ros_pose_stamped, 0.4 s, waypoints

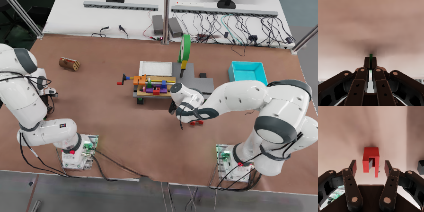R 224 -220 81, -12 -39 -91, 96 -27 -1, 57. L 183 831 20, -70 7 -71, -10 -99 1, 6. Camera -163 -22 1113, 41 2 -91, 7 -100 1
right_pose: {position: {x: 0.2236, y: -0.2197, z: 0.0807}, orientation: {x: 0.779, y: 0.591, z: -0.169, w: 0.122}}
right_gripper: {position: 0.0570}
left_pose: {position: {x: 0.1825, y: 0.8306, z: 0.0198}, orientation: {x: -0.922, y: 0.047, z: 0.383, w: 0.017}}
left_gripper: {position: 0.0056}

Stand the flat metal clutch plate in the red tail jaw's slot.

right_pose: {position: {x: 0.2212, y: -0.2169, z: 0.0988}, orientation: {x: 0.770, y: 0.602, z: -0.165, w: 0.130}}
left_pose: {position: {x: 0.1823, y: 0.8307, z: 0.0200}, orientation: {x: -0.922, y: 0.047, z: 0.383, w: 0.017}}
left_gripper: {position: 0.0005}
